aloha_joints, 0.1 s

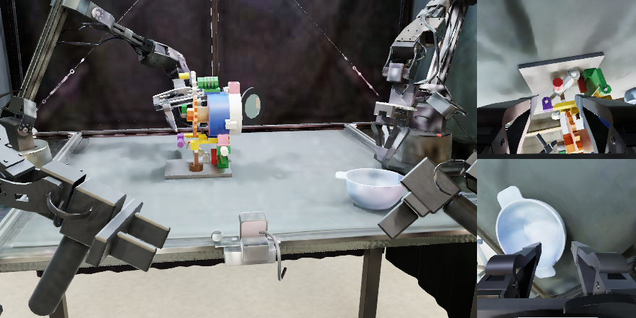R joints 42 -30 57 1 49 -94, -146 -307 96, -16 17 -97, 70 -67 -23, 37. L joints 42 30 -4 -37 92 -35, 161 100 88, -70 -12 -70, -2 -98 18, 44. Camera -1022 106 369, 95 -11 -30, -12 -99 0
[0.738, 0.532, -0.066, -0.644, 1.599, -0.607, 0.73, 0.732, -0.520, 0.992, 0.016, 0.851, -1.643, 0.61]

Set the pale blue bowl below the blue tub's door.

[0.731, 0.533, -0.052, -0.660, 1.581, -0.609, 0.73, 0.739, -0.510, 1.007, 0.016, 0.849, -1.636, 0.62]
